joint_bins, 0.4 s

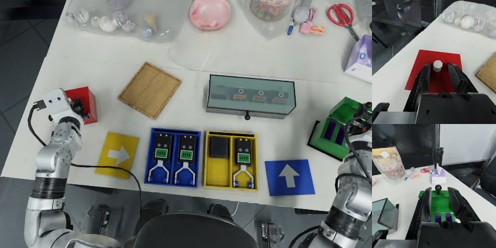R joints -24 -39 -23 1 37 34 -7, 385 -380 163, 92 -35 -16, -35 -94 -1, 31. L joints -10 51 13 -1 -64 35 32, 336 379 72, 76 42 -49, 49 -87 0, 34. Camera 94 17 692, 34 5 -94, 15 -99 0

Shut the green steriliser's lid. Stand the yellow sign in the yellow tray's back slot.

112 128 136 161 118 110 139 95 156 143 157 73 88 162 151 108
